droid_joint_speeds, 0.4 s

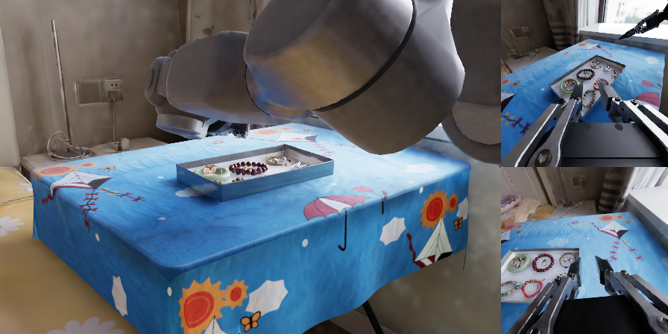R joints -66 51 -7 127 55 -28 57, 441 -144 129, 81 4 -59, 5 -100 0, 28. L joints 87 -46 -32 -113 -22 5 38, 391 163 129, 58 -71 -40, -79 -61 -5, 29. Camera -334 725 340, 74 -61 -29, -64 -77 0

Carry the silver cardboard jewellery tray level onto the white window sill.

[0.18, 0.15, -0.29, -0.21, -0.04, 0.19, 0.22, 0.69, -0.75, 0.20, 0.48, 0.51, 0.05, -0.18, 0.77, 0.69]
